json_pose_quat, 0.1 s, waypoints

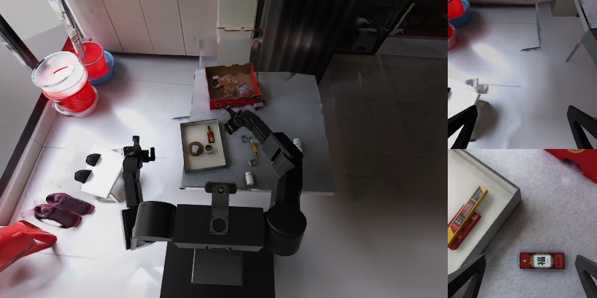R 624 -30 64, 32 40 -86, 75 -66 -2, 95. L 432 408 100, 78 3 -62, 2 -100 -3, 99. Camera -160 -11 1255, 47 1 -88, 4 -100 1
{"right": {"position": [0.624, -0.030, 0.064], "rotation": [0.119, -0.878, -0.397, -0.237], "gripper": 0.095}, "left": {"position": [0.432, 0.408, 0.100], "rotation": [0.016, -0.901, -0.002, -0.434], "gripper": 0.099}}

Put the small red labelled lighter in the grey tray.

{"right": {"position": [0.631, -0.043, 0.066], "rotation": [0.111, -0.877, -0.404, -0.236], "gripper": 0.096}, "left": {"position": [0.432, 0.408, 0.099], "rotation": [0.013, -0.901, -0.003, -0.434]}}
